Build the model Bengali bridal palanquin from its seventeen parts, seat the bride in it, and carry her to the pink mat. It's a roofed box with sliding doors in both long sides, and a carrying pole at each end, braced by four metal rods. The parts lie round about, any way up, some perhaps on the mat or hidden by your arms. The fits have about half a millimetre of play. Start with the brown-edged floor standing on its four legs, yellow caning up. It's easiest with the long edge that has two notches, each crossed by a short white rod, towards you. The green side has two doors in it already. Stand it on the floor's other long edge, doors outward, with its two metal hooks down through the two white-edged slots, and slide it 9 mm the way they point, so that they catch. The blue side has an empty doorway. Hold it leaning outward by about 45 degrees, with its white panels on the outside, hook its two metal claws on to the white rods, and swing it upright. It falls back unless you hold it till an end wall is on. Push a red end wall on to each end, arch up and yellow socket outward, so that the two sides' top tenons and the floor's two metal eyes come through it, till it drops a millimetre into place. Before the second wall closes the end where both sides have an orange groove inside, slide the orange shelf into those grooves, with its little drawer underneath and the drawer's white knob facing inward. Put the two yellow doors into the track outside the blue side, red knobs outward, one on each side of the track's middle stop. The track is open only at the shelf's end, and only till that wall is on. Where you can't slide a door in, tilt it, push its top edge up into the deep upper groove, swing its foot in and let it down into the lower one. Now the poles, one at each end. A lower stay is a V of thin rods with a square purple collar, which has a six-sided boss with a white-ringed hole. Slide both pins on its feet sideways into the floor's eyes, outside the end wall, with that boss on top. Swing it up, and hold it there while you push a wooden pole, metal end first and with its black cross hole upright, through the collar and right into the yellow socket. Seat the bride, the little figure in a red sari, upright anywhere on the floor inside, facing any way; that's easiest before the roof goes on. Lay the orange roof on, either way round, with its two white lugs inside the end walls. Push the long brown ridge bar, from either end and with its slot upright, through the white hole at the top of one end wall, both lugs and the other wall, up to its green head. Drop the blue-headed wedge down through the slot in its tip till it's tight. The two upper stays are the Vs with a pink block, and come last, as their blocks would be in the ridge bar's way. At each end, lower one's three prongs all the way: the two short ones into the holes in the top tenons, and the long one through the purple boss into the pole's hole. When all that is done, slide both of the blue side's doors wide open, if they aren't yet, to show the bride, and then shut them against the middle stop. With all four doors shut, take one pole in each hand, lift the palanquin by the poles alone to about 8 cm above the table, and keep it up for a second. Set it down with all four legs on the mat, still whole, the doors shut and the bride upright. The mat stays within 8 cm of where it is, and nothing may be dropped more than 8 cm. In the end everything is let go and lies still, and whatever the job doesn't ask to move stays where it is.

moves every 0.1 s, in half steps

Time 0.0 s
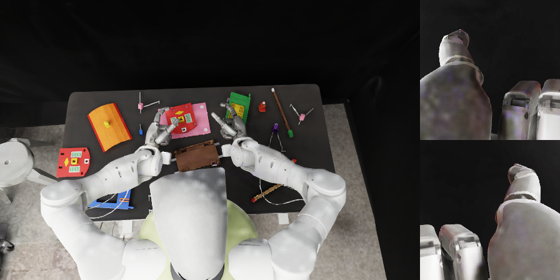C571 R511767372414489550468435431095e596724286 L470766367581490557458559569095e394721275

R511494498499496494500 L490494498499504506500
R521490496500492488500 L480490497498508512500
R527488497500490486500 L476486496500510514500
R525488496500490488500 L476486496500510514500e475480479
R517490497499494492500 L484490497498506510500e483492481
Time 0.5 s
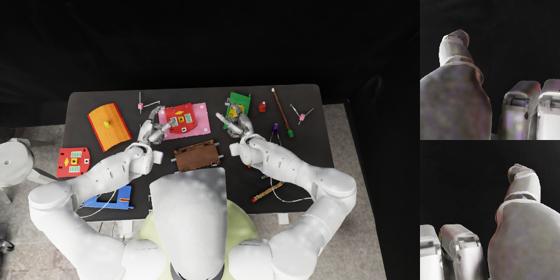C571 R517764372410498544467438429095e601718284 L465763366586500551457555572095e389716273

R517490497500492490493 L483492495498506510492
R521488496500490488493 L481490495498510514492
R527488497500490486500 L476486498497510516500
R525488496499490486500 L476486496498510514500
R517490497499494492500 L484490497500506510500
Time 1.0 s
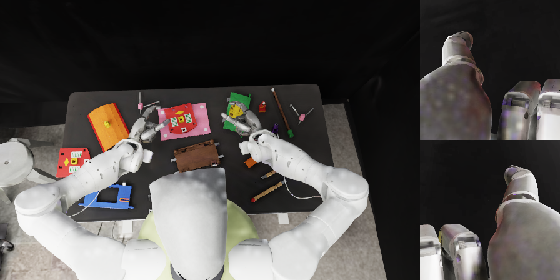C571 R522761371407508536466442426088e605711283 L460761365589511544457551574087e385709269

R517490497499494492500 L484490497500506510500
R521490494500490488500 L480488497498510512500
R525488494500490486500 L476486496498510514500
R525488496499490486500 L476486496497510516500
R519490497500494490500 L484490497498506510500
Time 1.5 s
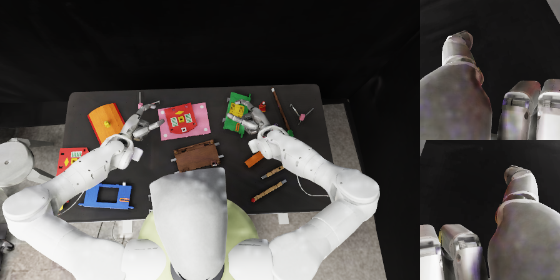C571 R528759370406519529466445424088e609706280 L455758364590523537457548577087e382704266

R519490497500494490493 L484490497500506510492
R521490496500490488493 L481490495500510514492
R525486496500490488500 L476486496498510514500
R525488494500490486500 L476486496498510514500
R517492497500494490500 L484490497498508510500
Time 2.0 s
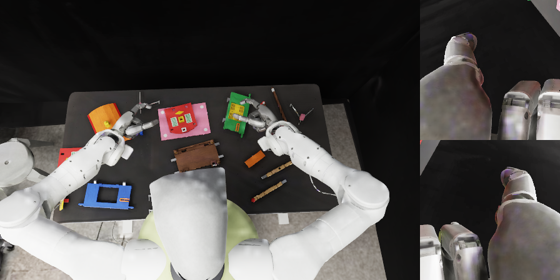C571 R533756369407528522466449421081e612701277 L450755363590533529458544580079e379700263

R517492497499494492500 L484492497498506510500
R521488496500490488500 L480490497500508514500
R525486496499490486500 L476486496500510514500
R525488496499490486500 L476486496498510514500
R519492497500494490500 L484490497498506510500
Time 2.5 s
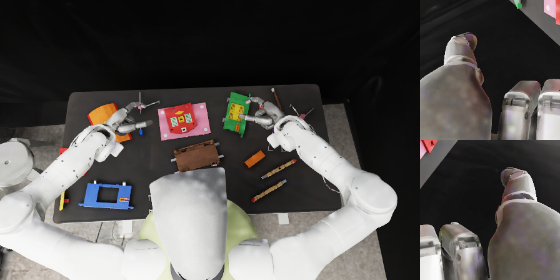C571 R539753368409539514467452419081e614697275 L445753361587544521460540582079e378697260

R517492497499494492493 L484490497498506510493
R521490494500490488493 L479490494498510514493
R525488494500490486500 L476486496500510514500
R525488496500490486500 L478486496500510514500
R517490497499494492500 L484490497498508510500
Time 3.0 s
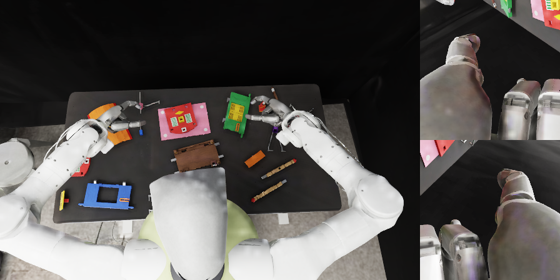C571 R545750367413549507468456416074e615695273 L439750360583554513462537585072e377694258

R519490497499494492500 L484490497498506510500
R523490496500490488500 L480488497500508514500
R525488496499490486500 L476486496500510514500
R523488496499490486500 L476486496498510514500
R517492497500494490500 L484492499498506510500
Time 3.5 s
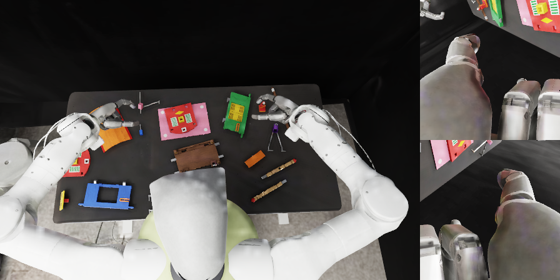C571 R551747366419558500471459414074e616692271 L434747359577564506465534587072e377693257

R517492497500494490493 L484490499500506510492
R521488494500490488493 L481488495498510514492
R525486494500490488500 L478486496498510514500
R525488496500490486500 L478486496500510514500
R519492497500494490500 L484490497500508510500
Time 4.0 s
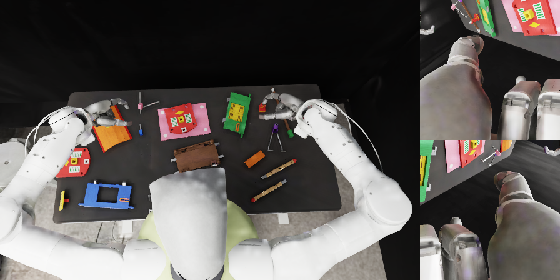C571 R557744365426567494473462411067e616690270 L429744358569573499469531590064e376691257

R517492497500494490500 L484490497498506510500
R523490496500492488500 L480488497498508514500
R525488496498490487500 L478486496499510516500
R525488496499490486500 L478486496500510514500
R515490497500492490500 L486490498498508510500
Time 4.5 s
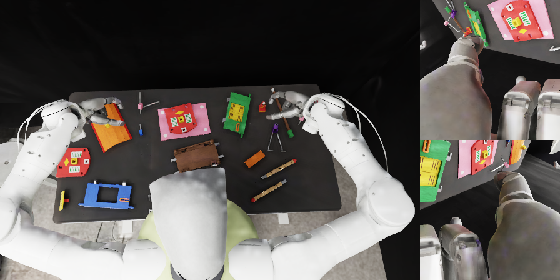C571 R562742364435575488476464410067e616688270 L423742357559580493472529592064e377689257

R515490497500492490492 L486490498498508510492
R521488496500490488492 L480488497498510512492
R523488496500490488500 L478486496500510514500
R523488496500490488500 L480486497500510514500
R517490497500494490500 L486490498498506510500
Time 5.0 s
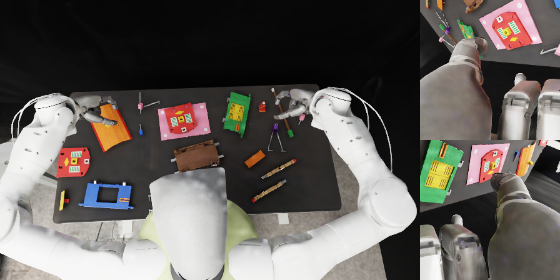C571 R568739363444581483480467408059e616687270 L418739356549586487476527593056e377688258

R517490497500494490500 L486490498498508510500
R521490496500490488500 L480488497498510514500
R523488494500490486500 L478486496500510514500
R523488494500490486500 L479486494500510514500
R517490497499494492500 L487490496498506510500
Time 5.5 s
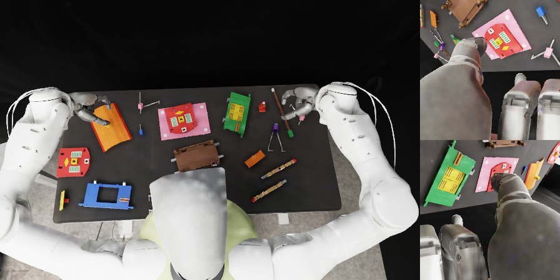C571 R574736361455587479483469406059e616685270 L412736354537591482481526595056e378686259

R517492497499494492493 L486490498498506510492
R521490496498490487493 L480490497498510514492
R523488496499490486500 L478488496498512514500
R523486496500490486500 L478486496500510514500
R515490497500492490500 L486490498500506510500
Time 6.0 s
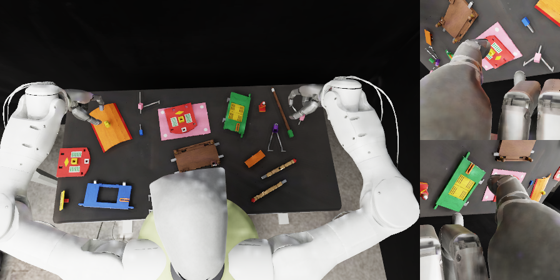C571 R580733360467591476488470405051e615683271 L407733353524595478485525596048e378683261

R515492497499492492500 L487490496498508510500e506476503
R521490496500492488500 L481488495498510514500e507470505
R525488496500492486500 L478482498500510514500
R523486496499490486500 L478486496498510514500
R515490497499492492500e494476501 L486492498498506510500
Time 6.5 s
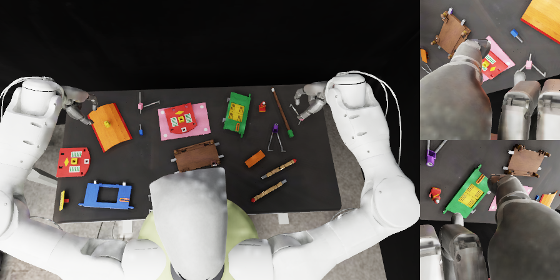C571 R585730360479594473491471405051e615681271 L402730352512596475490526596048e380679261

R515492497499494492493e494474499 L488492498500506510493
R519490497500492490493 L484490497500508512493e506474501
R517490497500492490500 L484490497498508510500e510470502
R515492497500494490500 L486488498499508508500
R515492497499494492500 L488490498499506508500
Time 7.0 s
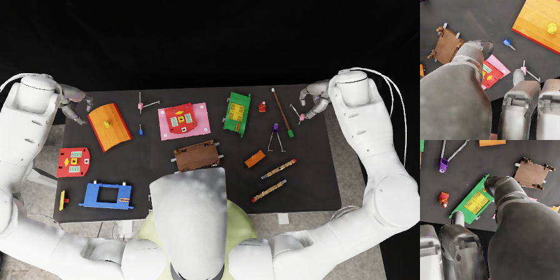C571 R590728359490595472496472404044e614677271 L398728351501596474494526596041e381674262

R513492498499494494500e494478499 L488492498501506508500
R509494497501496494500e492474499 L492494499499504506500
R508494499501496494500 Le508476501
R510496500499496494500 Le508476499
R508496499501496494500
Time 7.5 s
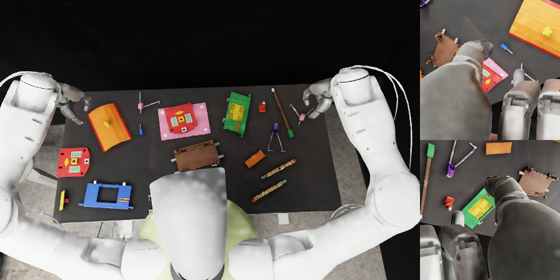C571 R592726358496596472498472404044e613673271 L396727351497596473495527596041e382670262

R507496497
R507496497499498496500
R506496499499496496500e489476502
R506496499e490474500 Le508478499
R506494501501498496500 Le510474500
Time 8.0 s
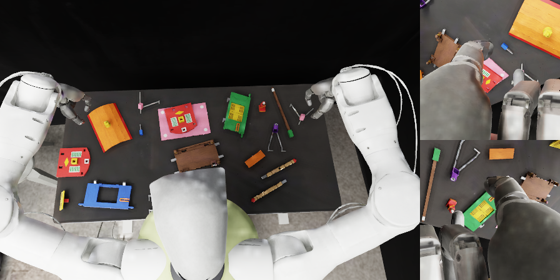C571 R594725358500596471499471404044e612669271 L396727351497596473496527596041e383669262

R506496499
R506496499501496496500
R506498499
R504498499501498496500
R506496499499498496500e490478500 Le508480499
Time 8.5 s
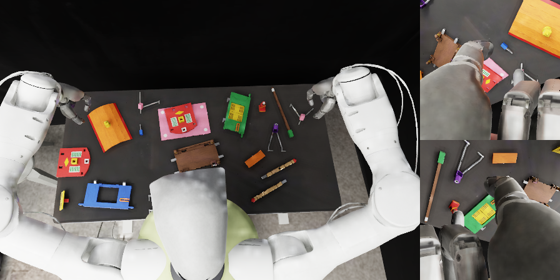C571 R596725357504596471500471404044e611668270 L396727351497596473496527596041e384668262

R506496499499498496500e487474502 Le508480499
R504494501501496496500
R502498500
hold
hold
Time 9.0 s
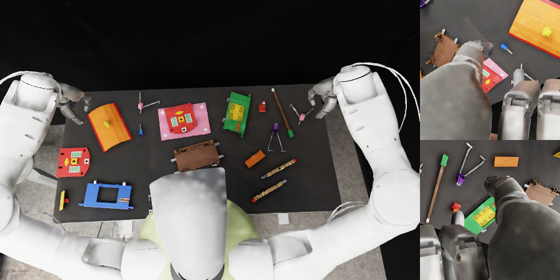C571 R597724357506596471501471404044e610665271 L396727351497596473495527596041e384666262

hold
hold
hold
hold
R492508499
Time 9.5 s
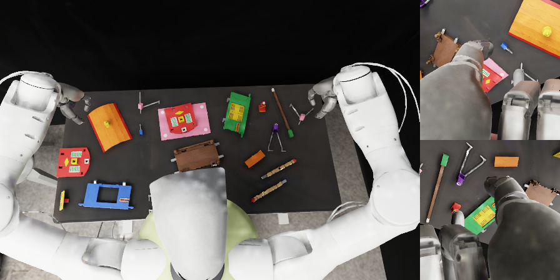C571 R597724357506596471502471404044e610665271 L396727351497596473496527596041e385665262

R484518497501500504500
R480520497503498507500
R480520497
R480518497501500504500e498496500
R480518497501500506500e498496500
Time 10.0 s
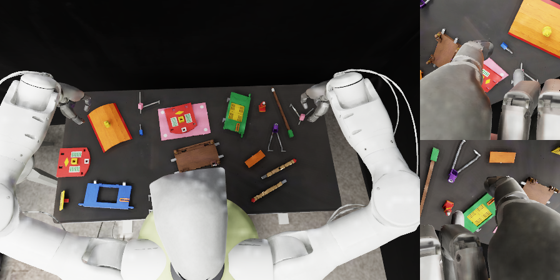C571 R591729356502596473504473404044e611666270 L396727351497596473496527596041e385665262

R480518498501498504500
R484516499501498504500
R484516497501500504506
R482518497501500504506
R480520497501498506500
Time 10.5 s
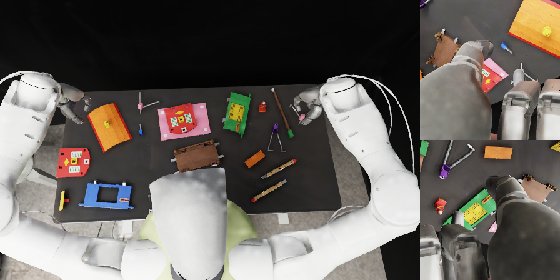C571 R587734356499597474506474404047e611668270 L396727351497596473496527596041e385665262

R480520497
R480520497501500504500
R480518498501500506500
R480520498501498506500
R484516497
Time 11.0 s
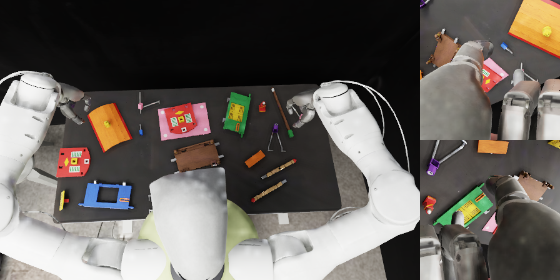C571 R582739355495597475508475403047e612670271 L396727351497596473496527596041e385665262

R484516497501500504506
R480518498503500505506
R480520497501498504500
R480518497501498506500
R478518496
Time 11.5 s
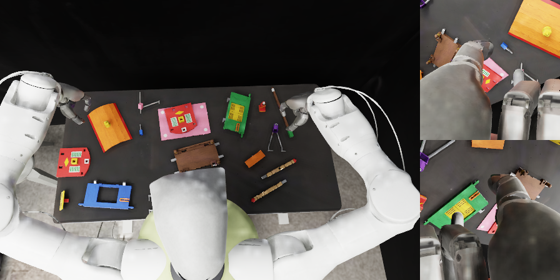C571 R577744354491597476511477403052e612671271 L396727351497596473496527596041e385665262

R480520497501500504500
R480520498501500506500
R484516497
R484516497501498504506
R482518499501498504506
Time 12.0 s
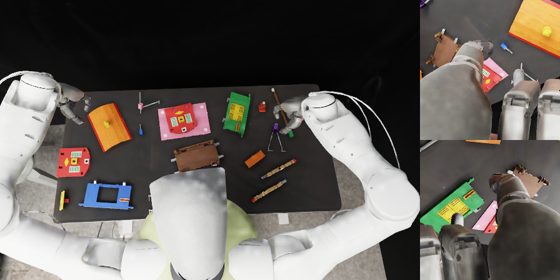C571 R572749354487596477512479403055e612673272 L396727351497596473496527596041e385665262

R480518497501498504500
R478518496501498504500
R480520497501500506500
R480520498
R480520497501500504500
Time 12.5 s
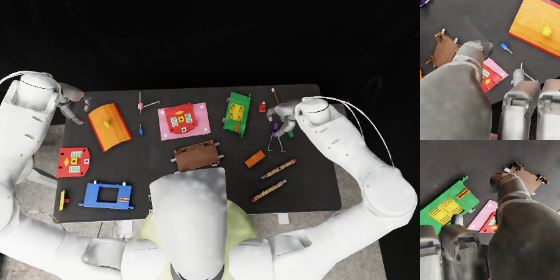C571 R566754353483596478514480403057e612675274 L396727351497596473496527596041e385665262

R482514497501498504500
R484516497501498504506
R480518498501498504506
R480520497501500506500
R480518497
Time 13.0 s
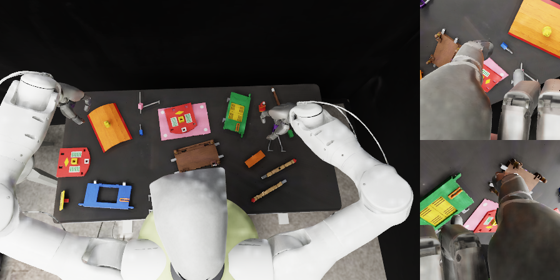C571 R562759352479596479516482403062e611677275 L396727351497596473496527596041e385665262

R480518497501498504500
R478518498503498507500
R480520497
R484516497499500504500
R482516499501498504506
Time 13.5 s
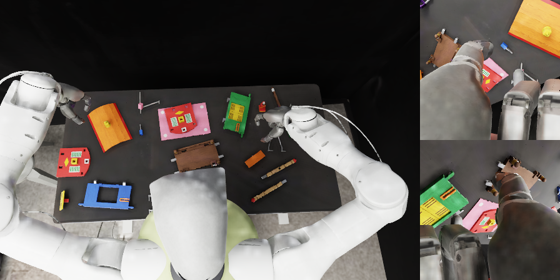C571 R557764352475595480518484403063e610679277 L396727351497596473496527596041e385665262

R480518498501498504506
R480520497501498504500
R480520497501500504500
R480520497501500504500
R480518497501498506500
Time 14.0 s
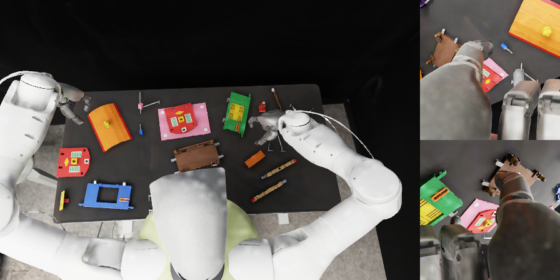C571 R551769351472594481520486403066e609681280 L396727351497596473496527596041e385665262

R480518497
R484516499501500504500
R482516499501500504506
R480518497501498504506
R480520497501498504500
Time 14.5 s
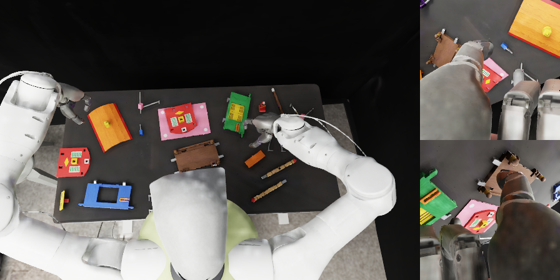C571 R547774350468593482522488403071e607684283 L396727351497596473496527596041e385665262

R480520498501500506500
R480518498
R480518497501498504500
R480520497501498506500
R482516497
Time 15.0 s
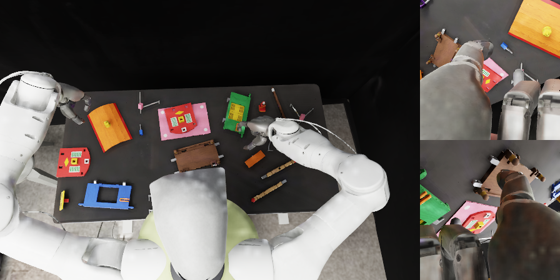C571 R541779349464592482523490403071e605687286 L396727351497596473496527596041e385665262

R482516497501500504506
R482518499503500505506
R480520498501498504500
R480518498501498504500
R480518497501498504500
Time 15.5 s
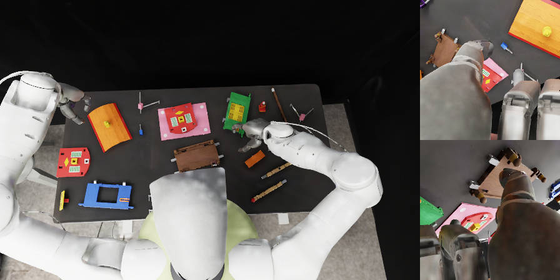C571 R536784349461590483525493403076e603690288 L396727351497596473496527596041e385665262

R480520497501500506500
R480520497
R482516497499498504500
R484514499501498504506
R486514498501500504506
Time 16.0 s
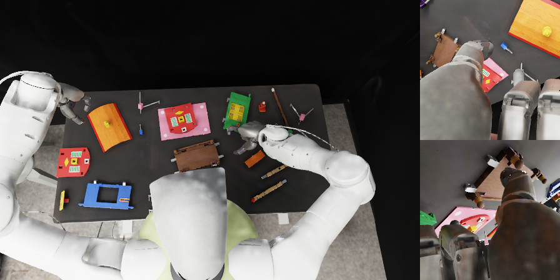C571 R532789348457589483526495404080e601694291 L396727351497596473496527596041e385665262

R486512498
R488510500502500502500
R488510500
R490510498500498502500
R492508499
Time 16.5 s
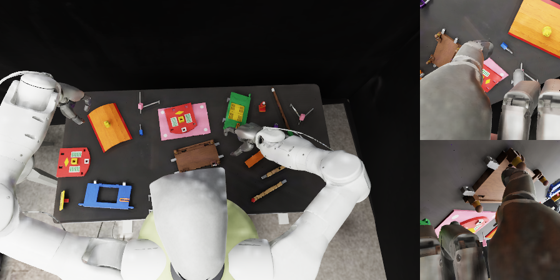C571 R529792347456588484527496404081e599696292 L396727351497596473496527596041e385665262

R492506499500500502500
R492506501
R494506501502500502500
R494506499
R494506499
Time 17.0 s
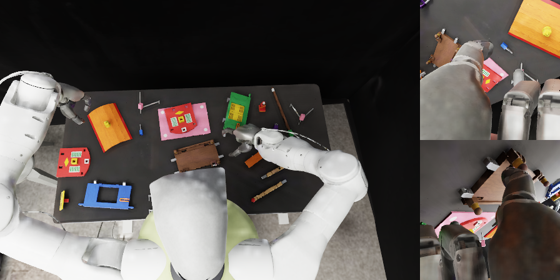C571 R527793347454587484527497404081e598698293 L396727351497596473496527596041e385665262

R494504501500500502500
R496504501
R496504499
R494504499
R494504499502500502500
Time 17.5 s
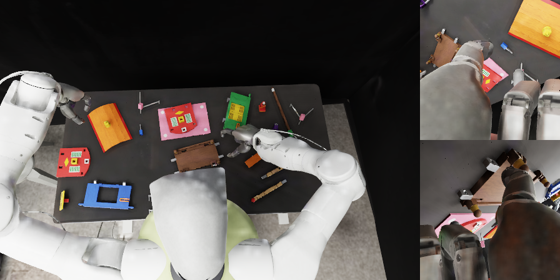C571 R526794347454587484528497404081e597699293 L396727351497596473496527596041e385665262

R494506499
R496506499
R496504501
R496502501500500502500
hold
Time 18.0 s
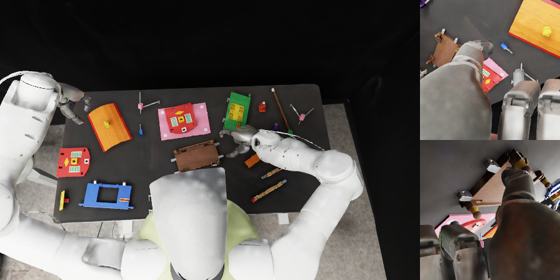C571 R525796347452586484528498404081e596700294 L396727351497596473496527596041e385665262

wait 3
R498502500
R496506499
R496506497
R494506497
R494506499
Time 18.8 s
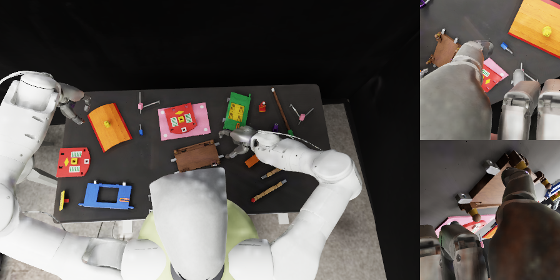C571 R524797347452586484528498404081e596701294 L396727351497596473496527596041e385665262

R496506499
R496506497
R496506497
R496506499
R496506499
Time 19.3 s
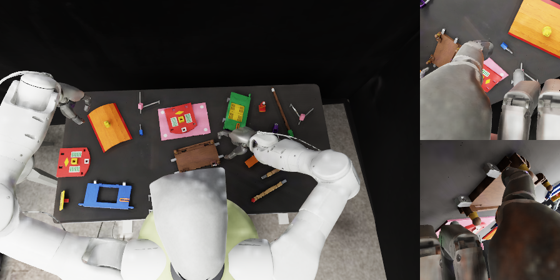C571 R523798346452586484528498404081e595702295 L396727351497596473496527596041e385665262

R496504499
R498504500
R496506497
R496506497
R496506499
